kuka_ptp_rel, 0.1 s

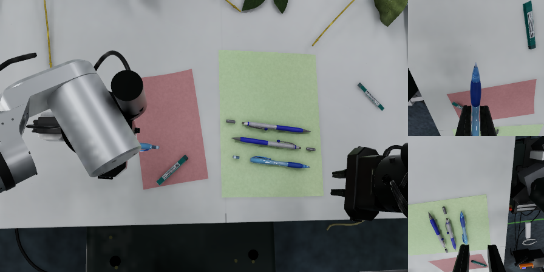R joints 0 -43 23 -129 -36 79 47, 168 -186 110, 3 22 -97, -99 12 0, 22. L joints -34 61 -50 -116 49 70 -56, 237 205 104, -1 -10 -99, 100 -7 0, 10. Camera 142 201 860, 14 -19 -97, -1 -98 19

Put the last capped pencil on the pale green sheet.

R: GRIP(22.4)
L: PTP_REL {A1 -0.19, A2 -0.23, A3 -0.04, A4 -0.17, A5 0.00, A6 0.21, A7 -0.17}
L: GRIP(0.0)
